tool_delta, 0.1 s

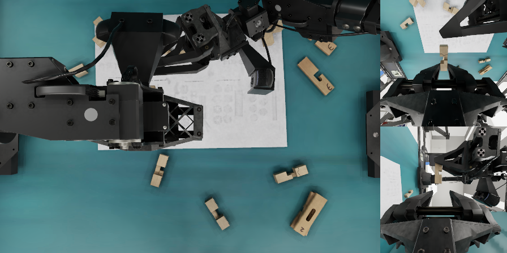R -54 465 100, -87 0 -50, -1 -100 1, 49. L -62 469 12, -3 100 -1, 100 3 0, 18. Camera 698, 0 100 2, 100 0 0

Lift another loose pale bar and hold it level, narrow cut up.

R500500500500500500501 L499501491497500501482
